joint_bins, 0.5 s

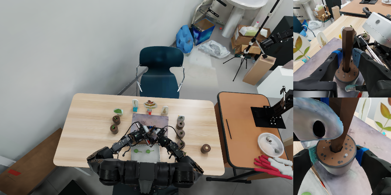R joints 13 29 -47 72 22 16 14, 324 -19 136, 62 73 -28, 76 -65 1, 57. L joints -23 -35 59 89 -27 -9 -4, 316 -35 203, 54 -81 -24, -84 -53 -12, 17. Camera -124 15 1309, 52 0 -85, 4 -100 2

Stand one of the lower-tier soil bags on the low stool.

129 129 130 131 129 129 125 121 125 123 122 151 122 130 138 0
